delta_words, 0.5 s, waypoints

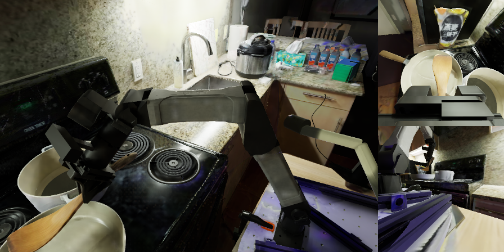R -236 417 335, -58 67 -47, -69 -9 72, 15. Camera 629, 0 55 83, 100 0 0

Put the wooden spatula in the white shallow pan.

R right 3 down 22 near 23 ccw 3 tipleft 1 close 15
